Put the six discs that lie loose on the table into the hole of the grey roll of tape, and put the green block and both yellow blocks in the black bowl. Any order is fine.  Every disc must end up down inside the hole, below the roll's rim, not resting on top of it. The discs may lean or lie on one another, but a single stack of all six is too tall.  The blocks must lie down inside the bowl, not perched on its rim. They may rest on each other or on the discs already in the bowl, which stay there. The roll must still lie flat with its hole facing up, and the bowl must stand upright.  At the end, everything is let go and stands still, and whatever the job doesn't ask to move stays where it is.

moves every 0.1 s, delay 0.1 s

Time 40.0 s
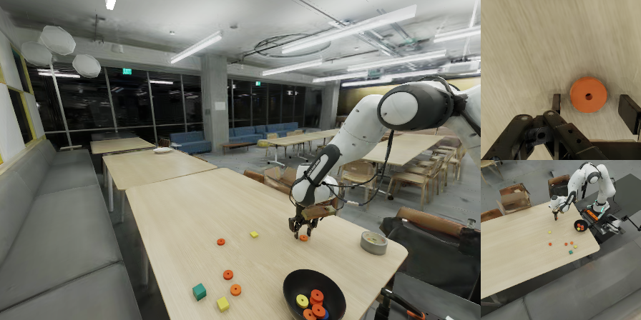C515 R571646443501600499403501474057e606500367

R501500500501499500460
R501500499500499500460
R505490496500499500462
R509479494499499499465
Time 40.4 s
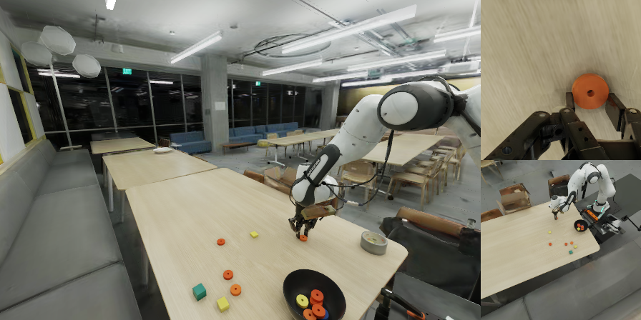C515 R571646444500600500403500474034e607500367

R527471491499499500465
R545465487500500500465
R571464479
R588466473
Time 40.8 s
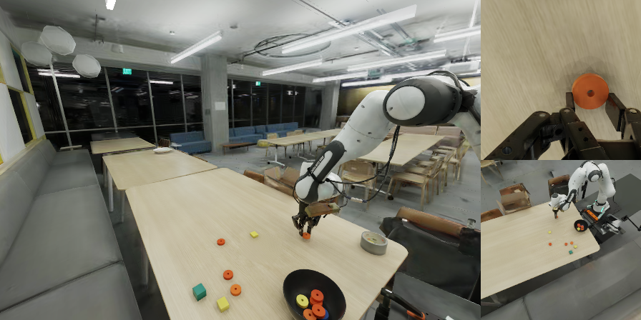C515 R576642444500600501403500474034e610496365

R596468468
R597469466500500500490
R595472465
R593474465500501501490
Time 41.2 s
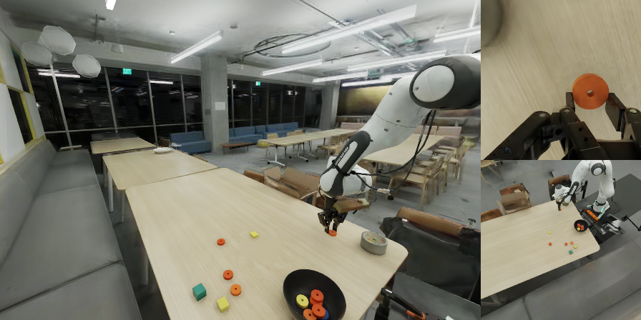C515 R605636438501600500403501475034e621488359

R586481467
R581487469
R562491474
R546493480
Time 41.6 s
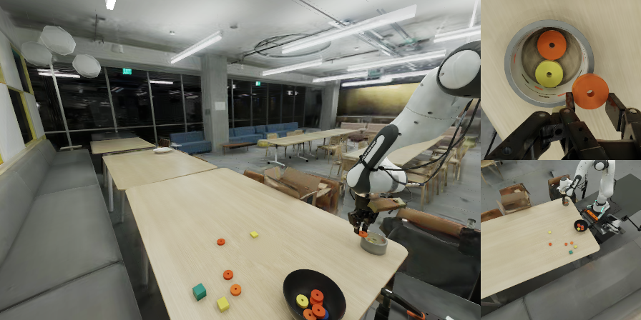C515 R632632430501600499403500477034e631482352

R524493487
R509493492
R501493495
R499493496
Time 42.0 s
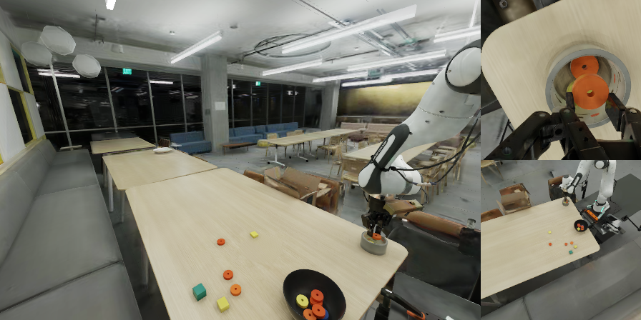C515 R641632427500600499403500477034e634481350

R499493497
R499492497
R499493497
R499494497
